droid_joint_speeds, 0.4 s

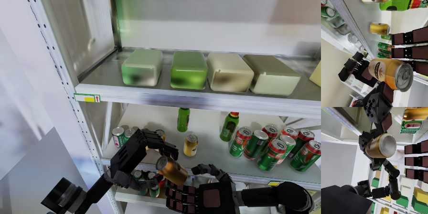R joints 103 -97 -78 -106 40 106 99, 412 -108 132, 86 52 1, -49 81 -33, 84, tips -29 89 163, -4 178 202, -5 203 177, -4 221 147. L joints 64 84 120 86 22 32 104, 411 -18 199, -49 -82 29, -86 50 -2, 46, tips -27 -96 160, -16 -165 175, -35 -165 135, -35 -180 106. Torso joints 161. Base. Camera 105 0 685, 81 -1 -59, 0 -100 1

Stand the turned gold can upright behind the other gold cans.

[0.00, 0.00, 0.00, 0.00, 0.00, 0.00, 0.00, 0.28, 0.000, 0.000, 0.000, 0.000, 0.000, 0.000, 0.000, 0.000, 0.000, 0.000, 0.000, 0.000, -0.06, -0.19, 0.01, 0.28, -0.03, -0.22, -0.17, 0.63, 0.001, 0.001, 0.002, 0.000, 0.000, 0.000, 0.000, 0.000, 0.000, 0.000, 0.000, 0.000, 0.000, 0.000, 0.000, 0.000]
